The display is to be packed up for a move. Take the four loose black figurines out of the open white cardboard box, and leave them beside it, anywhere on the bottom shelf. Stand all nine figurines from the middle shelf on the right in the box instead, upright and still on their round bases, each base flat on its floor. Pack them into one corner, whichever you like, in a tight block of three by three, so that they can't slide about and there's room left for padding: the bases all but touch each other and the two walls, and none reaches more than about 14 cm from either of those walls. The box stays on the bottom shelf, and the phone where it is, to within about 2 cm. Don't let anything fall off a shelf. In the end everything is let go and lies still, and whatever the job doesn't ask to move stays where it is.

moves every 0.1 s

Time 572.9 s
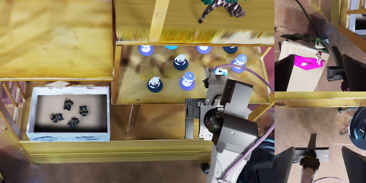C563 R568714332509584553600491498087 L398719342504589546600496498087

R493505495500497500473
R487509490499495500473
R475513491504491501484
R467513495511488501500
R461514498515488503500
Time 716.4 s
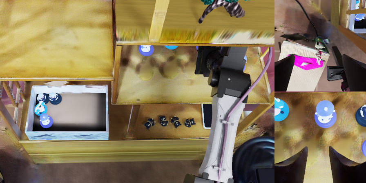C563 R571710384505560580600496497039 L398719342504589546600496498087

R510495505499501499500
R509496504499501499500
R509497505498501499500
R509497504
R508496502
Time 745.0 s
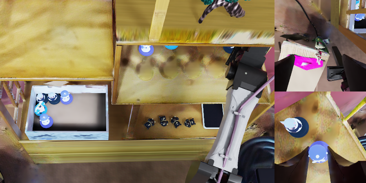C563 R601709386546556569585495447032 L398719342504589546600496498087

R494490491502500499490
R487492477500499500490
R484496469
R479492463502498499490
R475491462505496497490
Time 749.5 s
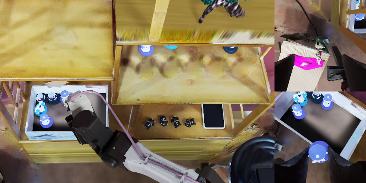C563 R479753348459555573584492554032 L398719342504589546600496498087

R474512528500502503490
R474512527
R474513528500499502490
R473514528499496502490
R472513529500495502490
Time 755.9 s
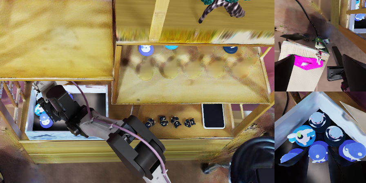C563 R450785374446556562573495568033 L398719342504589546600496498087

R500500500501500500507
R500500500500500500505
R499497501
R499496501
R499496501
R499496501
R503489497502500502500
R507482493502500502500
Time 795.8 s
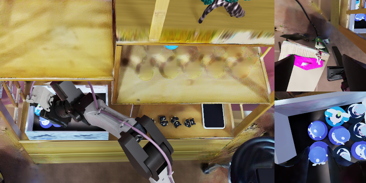C563 R454780359432570520522494597031 L398719342504589546600496498087

R503509495
R502505497
R501502499
hold
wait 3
R500506501500501499490
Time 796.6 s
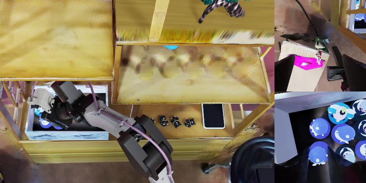C563 R454782358432571519522495597031 L398719342504589546600496498087

R500512502499501498490
R497511500499500498490
R493507499
R490499501501499501490
R489498504
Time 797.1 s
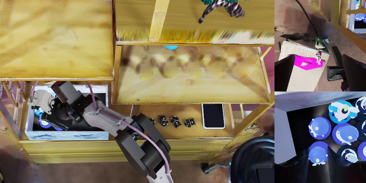C563 R454785358433572518522496598031 L398719342504589546600496498087

R487498504
R487499504
R487499503502499501490
R486499502
R485499501
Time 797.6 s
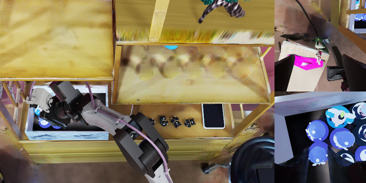C563 R452785360432571518521496598031 L398719342504589546600496498087

R484499501
R484499501502498501490
R485499502
R487499501
R489499500
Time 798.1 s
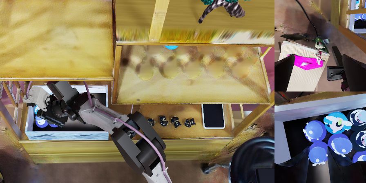C563 R450785361431570518521495598031 L398719342504589546600496498087

R490499498
R491499498
R491498498
R493499498
R496499499
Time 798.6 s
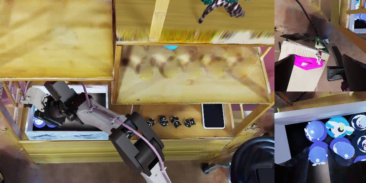C563 R447785360431570518519495598031 L398719342504589546600496498087

R498499500
hold
hold
hold
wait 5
R500499501500501500514
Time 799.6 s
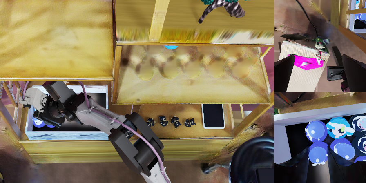C563 R447785360431570518519494598032 L398719342504589546600496498087

R500499501500501500507
R500499501500501500505
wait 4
R502489499501500502500
R503479499502500503500
R503463499505500506500
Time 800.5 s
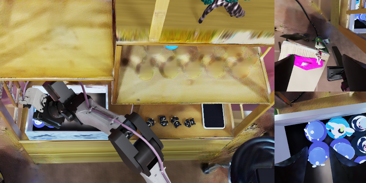C563 R447785361431570518520494598039 L398719342504589546600496498087

R503447499507500508500
R504442495508500509500
R504447490507500507500
R512456480503506503500
R519459472500512499500
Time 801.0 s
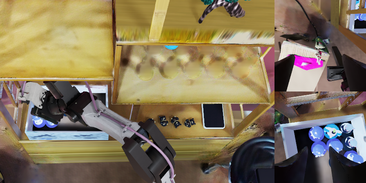C563 R448767358427564525522488597039 L398719342504589546600496498087

R529460470497519497500
R534459475497524497500
R542462478497527498500
R547466478496529498500
R547471479497527500500
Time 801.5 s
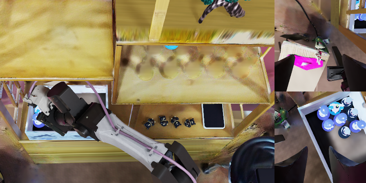C563 R461752347439569539547491588039 L398719342504589546600496498087

R544473481499525503500
R542477482499522503500
R542480483500520504500
R541481484502518505500
R543482484504516507500
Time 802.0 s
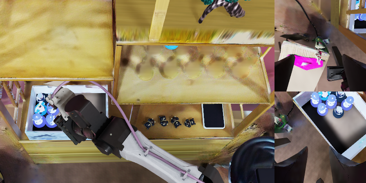C563 R476742340446565553567494574039 L398719342504589546600496498087

R544482485506515508500
R544475488510515511500
R542468491513515514500
R542462496514516514500
R543461499514517513500
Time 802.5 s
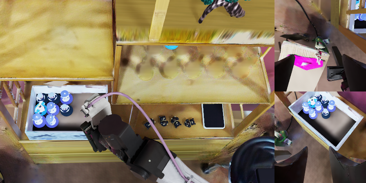C563 R492727335446546571579498561039 L398719342504589546600496498087

R543463504512520509500
R544465507510522507500
R544466513507524504500
R544457517507526505500
R541459519506525504500
